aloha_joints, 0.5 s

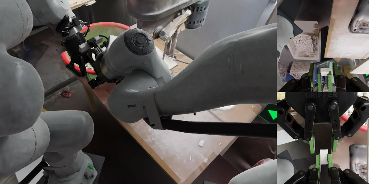R joints 31 -9 35 -140 3 167 6, 248 246 289, 29 50 -82, 87 -50 0, 16. L joints 18 -35 -3 -150 -23 91 -38, 265 277 281, -27 -44 -85, 87 -50 -2, 39. Camera -202 -4 848, 60 14 -78, 23 -97 0
[0.315, -0.604, -0.051, -2.625, -0.396, 1.590, -0.664, 0.45, 0.548, -0.155, 0.612, -2.441, 0.057, 2.912, 0.100, 0.18]

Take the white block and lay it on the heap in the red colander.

[0.302, -0.657, -0.066, -2.660, -0.400, 1.618, -0.680, 0.45, 0.548, -0.155, 0.612, -2.441, 0.057, 2.912, 0.100, 0.00]
